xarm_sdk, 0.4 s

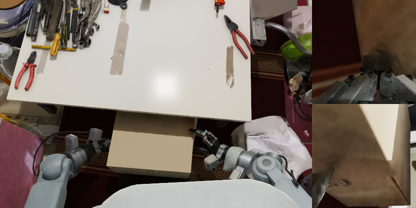R 295 -121 -136, 50 73 -47, 47 23 85, 101. L 332 170 -219, 45 -63 -63, -37 -77 51, 0. Camera 104 25 901, 31 -2 -95, -5 -100 0
right.set_servo_cartesian([294.9, -120.9, -135.6, 118.9, -13.1, 138.1])
right.set_gripper_position(850)
left.set_servo_cartesian([331.8, 169.6, -218.8, 140.7, -35.7, 0.1])
left.set_gripper_position(0)

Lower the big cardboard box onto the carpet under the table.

right.set_servo_cartesian([308.1, -114.8, -130.5, 118.0, -13.6, 138.6])
left.set_servo_cartesian([341.3, 153.1, -214.2, 138.8, -35.7, 0.2])
